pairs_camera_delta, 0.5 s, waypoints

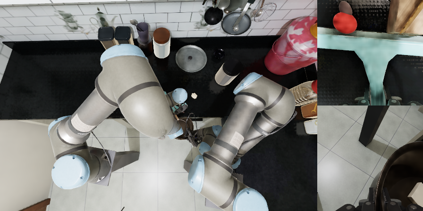R 199 243 1126, -52 29 80, -50 -87 -1, 12. L 79 -28 1041, -9 9 99, -82 55 -13, 19. Camera 1021, -3 -27 -96

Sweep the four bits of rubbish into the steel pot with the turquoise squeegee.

R: position x=+0 y=+0 z=+0 grip=-12 | L: position x=+17 y=+26 z=-10 rotation rx=-0.1 ry=+0.1 rz=-0.1 grip=-19
